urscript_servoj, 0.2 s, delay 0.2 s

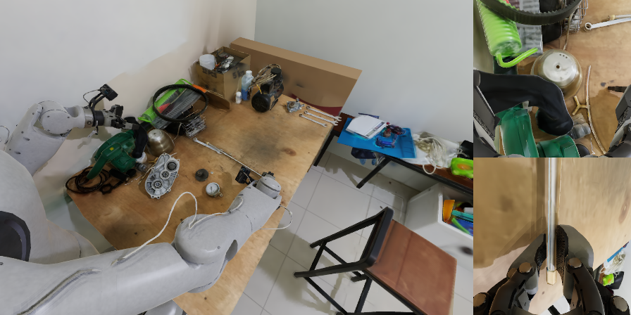R joints -20 -58 -6 -31 -84 -15 -13, 641 -341 19, 65 24 -72, 74 -2 67, 9. L joints 89 -85 -93 -126 77 -7 -63, 460 234 222, 81 -15 -56, -17 -99 1, 121. Camera 190 -482 770, 50 34 -79, 56 -83 0
servoj([-0.3516, -1.0107, -0.1130, -0.5362, -1.4634, -0.2684, -0.2336]) # right
rq_move(235) # right
servoj([1.5505, -1.4791, -1.6191, -2.2055, 1.3516, -0.1237, -1.0964]) # left
rq_move(0) # left

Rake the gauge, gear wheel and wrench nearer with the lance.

servoj([-0.3507, -1.0201, -0.1170, -0.5138, -1.4663, -0.2702, -0.2498]) # right
rq_move(255) # right
